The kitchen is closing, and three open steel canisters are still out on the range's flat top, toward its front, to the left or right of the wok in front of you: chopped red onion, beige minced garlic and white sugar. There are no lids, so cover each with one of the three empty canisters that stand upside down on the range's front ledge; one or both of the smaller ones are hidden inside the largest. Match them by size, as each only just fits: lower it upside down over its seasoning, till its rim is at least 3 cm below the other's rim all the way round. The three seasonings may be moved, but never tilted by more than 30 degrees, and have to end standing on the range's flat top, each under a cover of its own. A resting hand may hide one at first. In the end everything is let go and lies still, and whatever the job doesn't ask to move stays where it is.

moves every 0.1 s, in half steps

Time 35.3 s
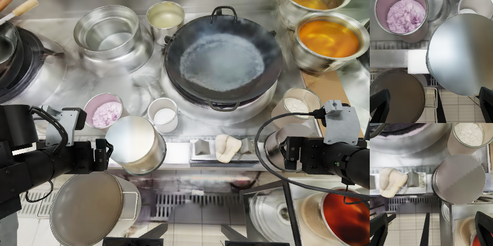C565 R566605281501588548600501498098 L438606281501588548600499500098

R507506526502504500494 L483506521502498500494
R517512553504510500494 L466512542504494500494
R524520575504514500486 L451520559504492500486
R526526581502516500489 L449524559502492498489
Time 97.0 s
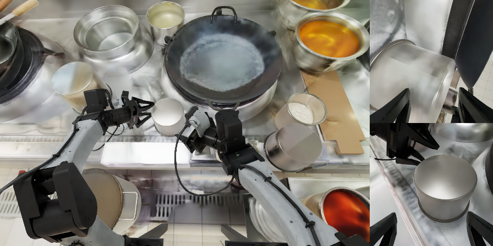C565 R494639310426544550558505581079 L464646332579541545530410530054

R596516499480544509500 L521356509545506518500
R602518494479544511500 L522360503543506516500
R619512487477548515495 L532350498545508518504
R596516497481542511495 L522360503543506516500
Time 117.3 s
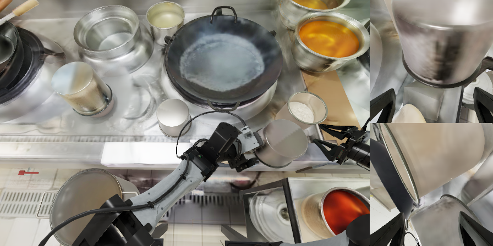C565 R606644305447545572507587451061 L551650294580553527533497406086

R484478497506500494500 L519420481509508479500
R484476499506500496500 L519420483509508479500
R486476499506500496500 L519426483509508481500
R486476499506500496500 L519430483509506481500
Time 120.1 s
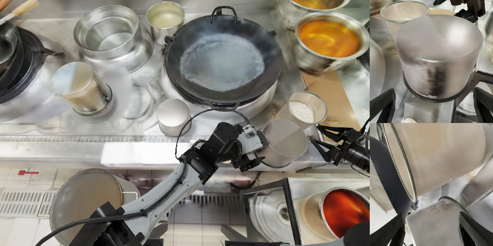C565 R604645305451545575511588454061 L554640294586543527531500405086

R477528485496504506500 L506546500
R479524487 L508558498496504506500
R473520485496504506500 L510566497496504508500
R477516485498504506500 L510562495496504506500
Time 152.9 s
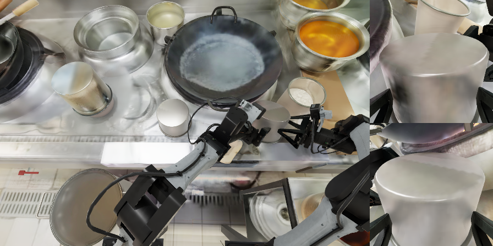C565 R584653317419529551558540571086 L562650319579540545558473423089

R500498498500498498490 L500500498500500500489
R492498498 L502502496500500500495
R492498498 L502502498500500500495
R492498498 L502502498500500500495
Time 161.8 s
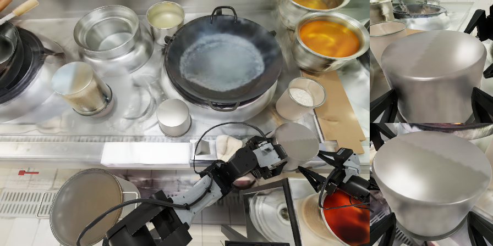C565 R593647283443545569577500564081 L571645290590522539539502408081

R476504497504492496500 L516516459500516502500
R482504497504494496500 L510514465500512504500
R488504495504494494500 L504512470500510504500
R488504495502494494500 L502512472500510504500
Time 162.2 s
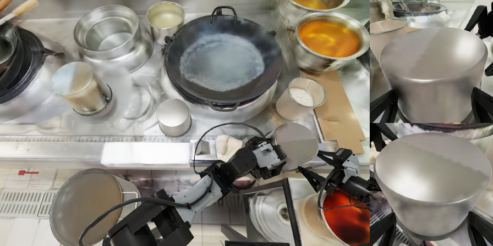C565 R593647283444545569577498564081 L571646290589522539539503408081

R492504496500496494508 L501512478496508506514
R494502496498496496509 L497512482494508506509
R498502498494498496505 L493508490492504506500
R504502498494500494500 L492502498492502506500
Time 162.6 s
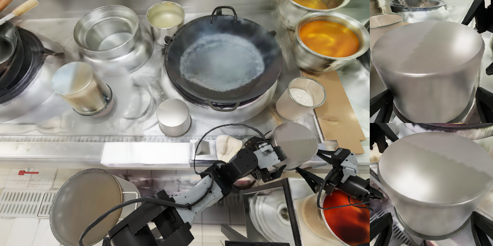C565 R592647283443546568576499565089 L571649289589527538539502408091

R506502498494500494500 L492498500492504504500
R508502496494500494510 L494482500498504498508
R510502495494500494510 L494478498500504496508
R512500495496500494505 L494478498500502496505
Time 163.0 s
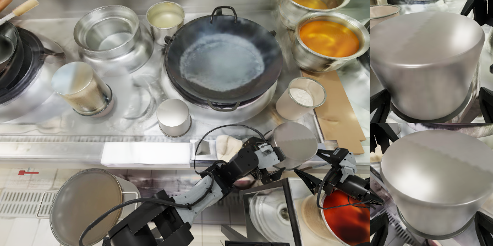C565 R591648283442547566575500566098 L571650288588530536538500407098

R516500495498502494500 L490478501
R516500497500502494500 L490478503
R516500497500502494500 L490478501
R516500497500502494500 L490478501
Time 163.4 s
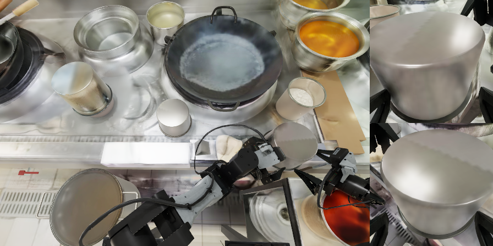C565 R591648283442548566575501566098 L571650288588530536538500407098

R516500497500502494500 L490478501
R514500499 L492478498
R510500499 L492480498
R508500500 L492486500
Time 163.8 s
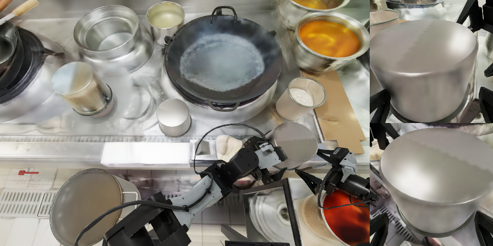C565 R592648283442549565575500566098 L571647287589528535537500407098

R506500500 L492500502
R506500500 L492510504
R504500500 L494508504
L498504504
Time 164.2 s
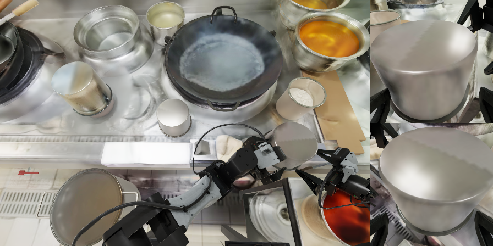C565 R592647283443549566575500566098 L570647288589528536537500407098

hold
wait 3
R502478500
R504458498
R505430512498506498500
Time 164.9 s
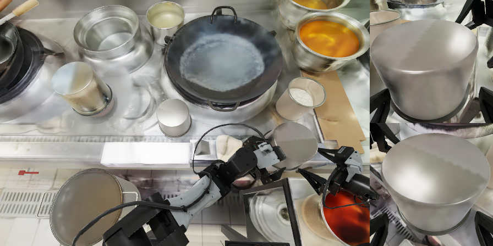C565 R594644283443549566576500565098 L570647288589528536537500407098

R501414526498512494500
R495400552494524494491
R486390573490532495491
R479400587482542503488
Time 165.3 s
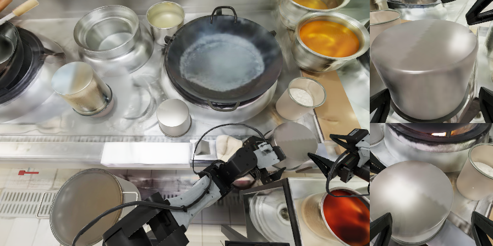C565 R596630293455553572581490558088 L570647288589528536537500407098

R479418589475550511492
R483450585471556516488
R488472581471556514492
R495486556477548511500
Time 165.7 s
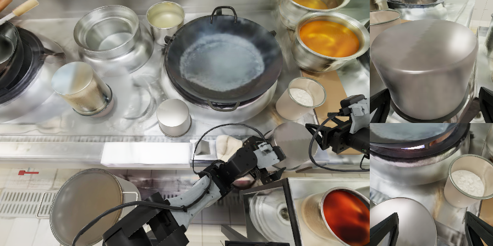C565 R593622308470560574591496541075 L570647288589528536537500407098

R499496558480548507492
R504510566480548505492
R499514560482540505500
R503528564482542505492
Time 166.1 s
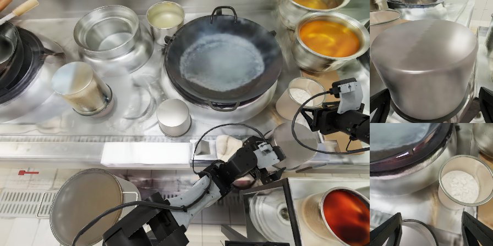C565 R593623319483565574597499524066 L570647288589528536537500407098

R508534568482544503492
R503530564484540501500
R504530566484540501492
R506528572486544501492
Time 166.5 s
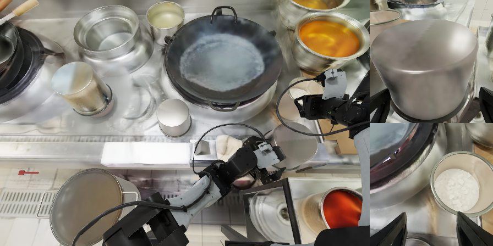C565 R593629330495571570600501507055 L570647288589528536537500407098

R506524566488540501500
R503524560488538501492
R505518554490536501492
R503514550490532499500
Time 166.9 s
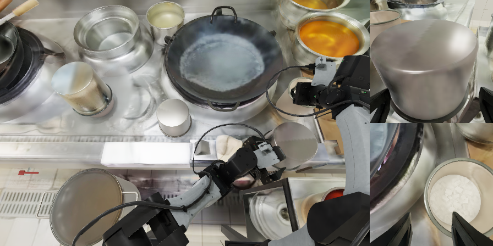C565 R593633340505575565600501491046 L570647288589528536537500407098

R500514540492528500500
R500510528494522498500
R499506522494520498494
R497504520496516498494
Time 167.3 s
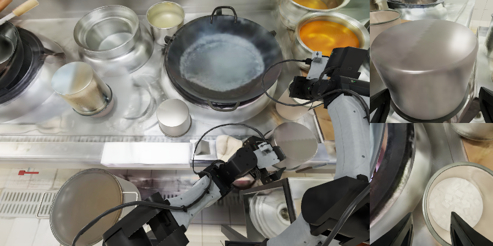C565 R594634345511578562598501481042 L570647288589528536537500407098

R493506522496514500500
R491508519496512500500
R491508521496512500500
R491508519496512500500
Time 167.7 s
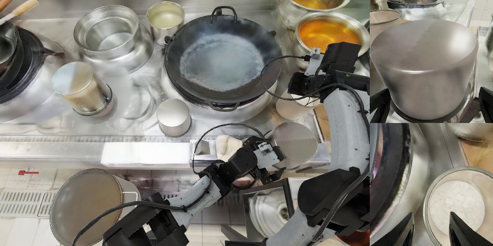C565 R594635348514579560597501476041 L570647288589528536537500407098

R491506519496512498500
R491506513496508498500
R490504507498506498500
R492504502
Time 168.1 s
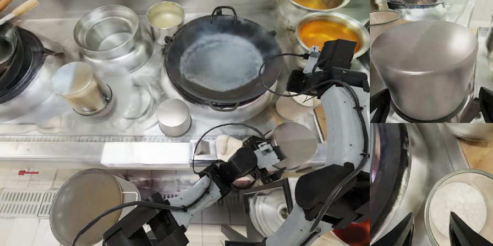C565 R594635350515579559596501474041 L570647288589528536537500407098

R492502502
R490502503
R490502503
R490502503
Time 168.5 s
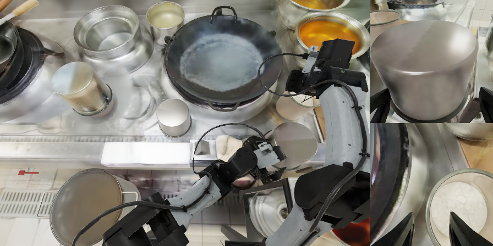C565 R593635350516579559596501473041 L570647288589528536537500407098

R494502500
hold
hold
hold
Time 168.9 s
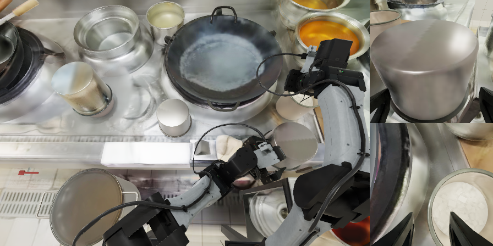C565 R593635350517579559596500472041 L570647288589528536537500407098

hold
R500516504
R500528506
R500528506
R500540500
R500544500
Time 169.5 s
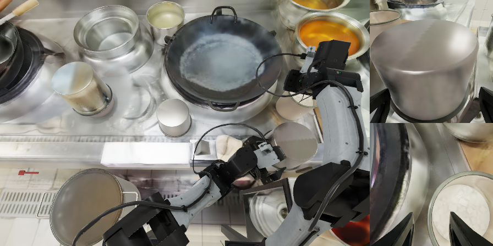C565 R593637351517578560596500472041 L570647288589528536537500407098

R500546500494498502500
R500542500494498502500
R498536500
R498534498
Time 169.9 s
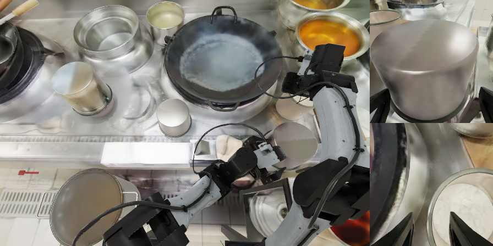C565 R593641352517579559596500472041 L570647288589528536537500407098

R498534498
R498536496
R498534496
R498528496
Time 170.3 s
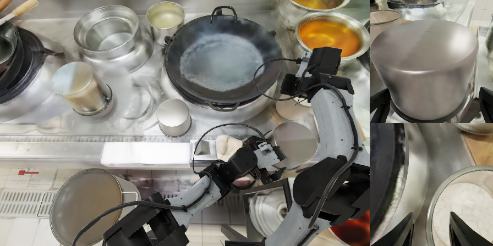C565 R593643352517579559596500472041 L570647288589528536537500407098

R498522496
R498518496
R498520496
R498520496
R498520496
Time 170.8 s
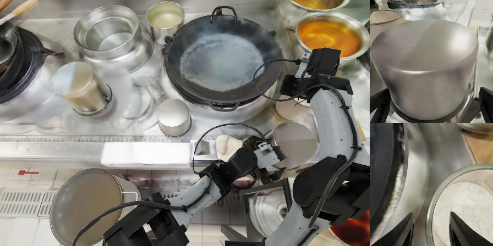C565 R593644352517579558596500472041 L570647288589528536537500407098

R498514496
R500506498
R500504500
hold
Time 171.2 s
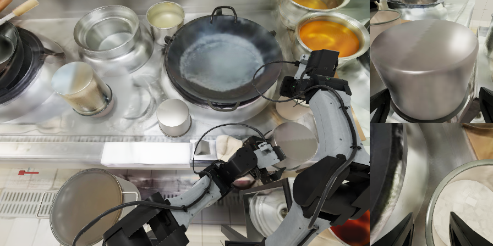C565 R593645352517580558596500472041 L570647288589528536537500407098

hold
hold
hold
R500500500500500500460
R500500500500500500460
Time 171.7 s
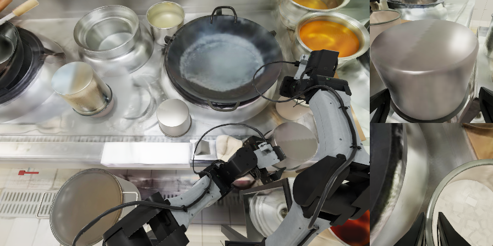C565 R593645352517580558596499472011 L570647288589528536537500407098

R500500500500500500485
R496504496498500502494
R496504498498500502494
R496504498498500502494
R498492496
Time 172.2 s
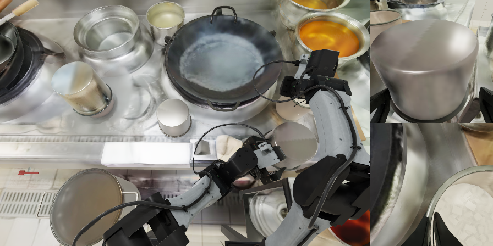C565 R594645352517579558596499473007 L570647288589528536537500407098

R498480494
R497470478502504502494
R498460466504506502494
R497462438504510502494
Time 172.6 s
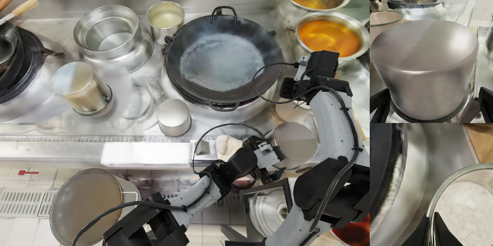C565 R592645349517581556596499473007 L570647288589528536537500407098

R496462418504512502494
R499462436506512502494
R503468446508514500494
R507476450510514499494
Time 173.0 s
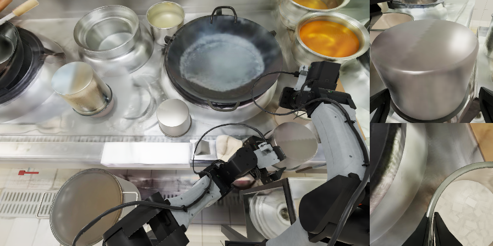C565 R590645339517581556596499472007 L570647288589528536537500407098

R509490453508514500494
R512504463506512500494
R515510479504512500494
R515518483500510500494
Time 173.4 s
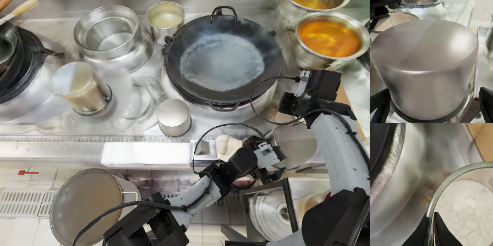C565 R589645335518579558596500470007 L570647288589528536537500407098

R515518485498510500534
R515518487498510502534
R515512489498508500522
R518494497502506498500
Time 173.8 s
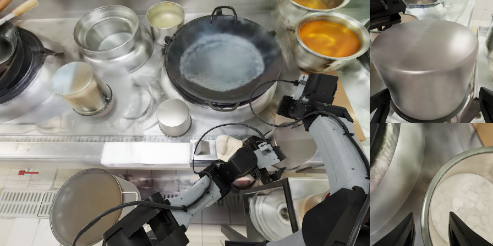C565 R589648334518580557595501468039 L570647288589528536537500407098

R518492497502506496500
R516492497502506496500
R512466495
R508442492
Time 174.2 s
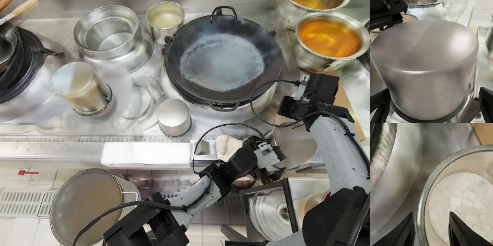C565 R590648332518581555594501467039 L570647288589528536537500407098

R506416492
R504394498508502496500
R506400506514502493500
R509416510518502493500
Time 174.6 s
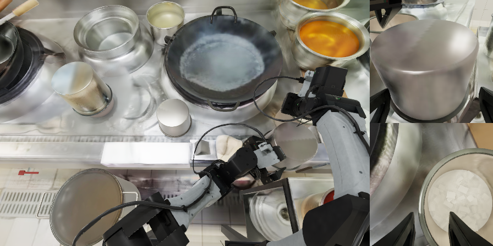C565 R590643331518584552594501467039 L570647288589528536537500407098

R506436506514500493500
R506440504514500493500
R506440504514500493500
R506440504514500493500
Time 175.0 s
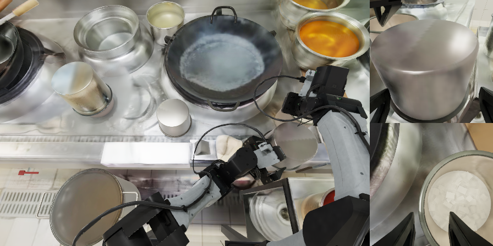C565 R590641331518583553594501467039 L570647288589528536537500407098

R506444504512500493500
R504460504508500496500
R502484502
hold
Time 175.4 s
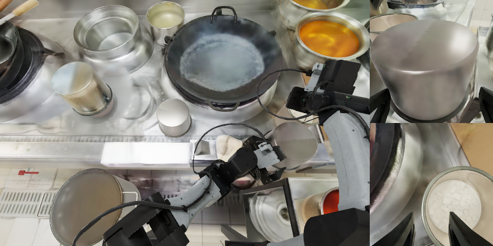C565 R590634332520579558594501466039 L570647288589528536537500407098

R502508498
R500508500
R500508500
R500508500
R500508500
R500508500
R500508500
R500506500
R500506500
R501502486502492500505
R505498474504482498505
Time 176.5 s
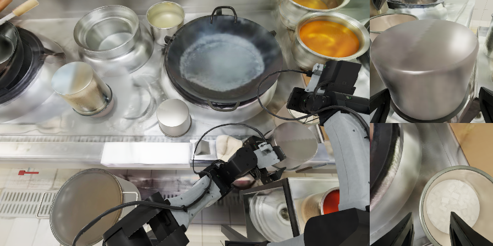C565 R591635331520580557594500467043 L570647288589528536537500407098

R503490448508468498510
R498472432514456497508
R490460422518452499511
R482460423520450499508
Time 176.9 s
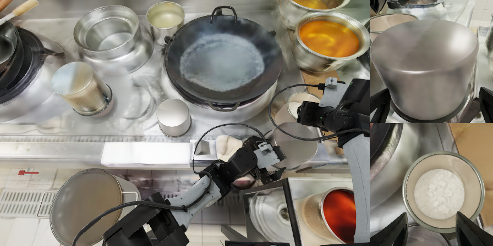C565 R596632319513577563598499481056 L570647288589528536537500407098

R475472437516454501500
R473480437514454501508
R472486429514454503508 L500500502500502500500
R472488419512456503500
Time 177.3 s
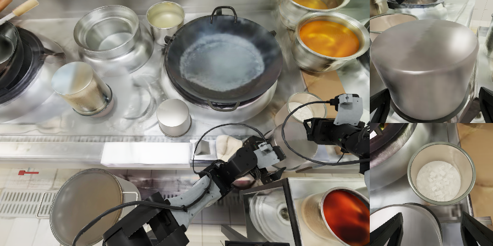C565 R597629306502573568600499497065 L570647288589528536537500407098

R470486420516454503508 L500500506500506502500
R468488422518452503508 L502502506498510502500
R468492426518454505500 L504500506498512502500
R466502430520450505509 L506500504498514502500
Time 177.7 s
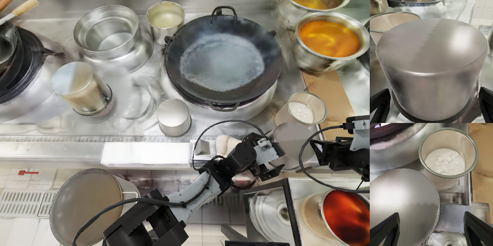C565 R597628291490570570599501513075 L569647290589530534536499407098

R466512430524446505509 L508500504498518502500
R469510452524452503500 L506500500500516500500
R472524471528450500509 L506500502500518500500
R473544483528446504509 L506502502498520502500
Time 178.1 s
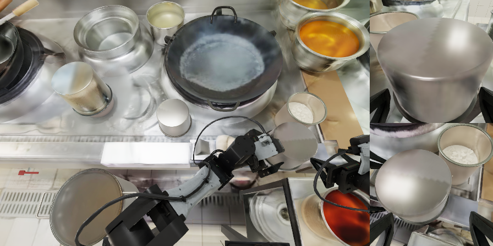C565 R595631282475565571594501533087 L570648292591531528530499405098

R476566493525450509511 L506500502498520502500
R480566507524456507507 L506496500500518500500
R479550513522464505500 L506498496500516500500
R481530511518474507500 L506498496500512500500
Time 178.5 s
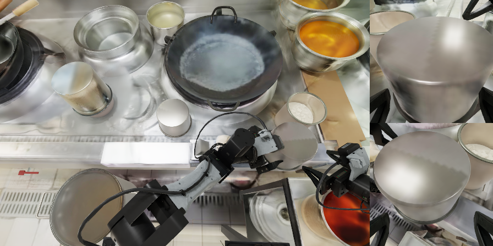C565 R595641282460560569586499551095 L570648294592533522524499403098

R479526511515482509500 L504498496500510500500
R479522515513488509500 L504498496500508500500
R479522515511490511500 L504500496500508500500
R479522515509492512500 L504500496500506500500
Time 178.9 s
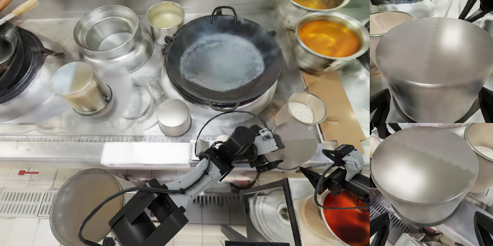C565 R595644282456558568583497556095 L571647294592533520522499402098

R479520513507494512500 L502500498500506498500
R475518515505494512500
R471518518505494514500
R469518518505496514500
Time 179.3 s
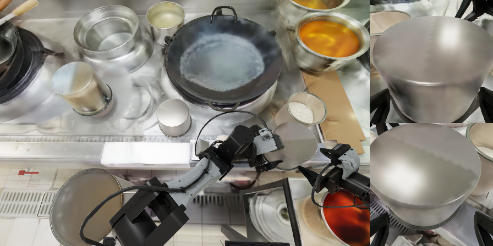C565 R595646284456558569582494557095 L571648294593533518520499402098

R471514514503498516500
R472510510501498516500
R476506507503498516500
R476506507503498514500
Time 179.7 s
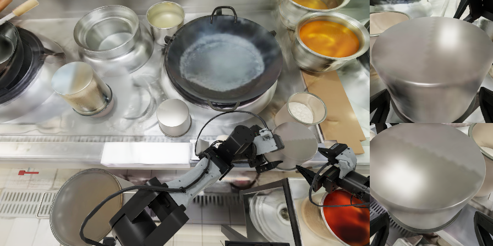C565 R594647284456558568582495557095 L571648293593533518519499402098

R476506507503498514500
R476506507503498514500
R482504507503500512500
R490502505501500510500
